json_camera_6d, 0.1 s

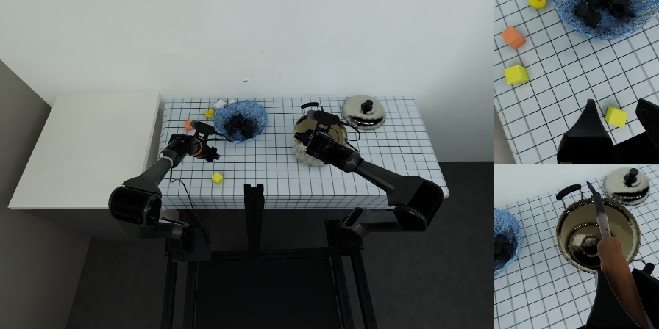R 238 -89 875, 24 -20 95, 93 31 -17, 30. L -151 -48 988, 20 5 98, 91 36 -20, 50. Camera 1008, -2 -46 -89
{"right": {"position": [0.238, -0.089, 0.875], "rotation": [0.262, -0.929, -0.263, 0.935, 0.312, -0.169], "gripper": 0.030}, "left": {"position": [-0.151, -0.048, 0.988], "rotation": [0.365, -0.931, -0.026, 0.910, 0.362, -0.201], "gripper": 0.050}}

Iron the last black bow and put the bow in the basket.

{"right": {"position": [0.249, -0.087, 0.881], "rotation": [0.361, -0.896, -0.260, 0.886, 0.416, -0.206], "gripper": 0.000}, "left": {"position": [-0.151, -0.048, 0.988], "rotation": [0.365, -0.931, -0.026, 0.910, 0.362, -0.201], "gripper": 0.051}}
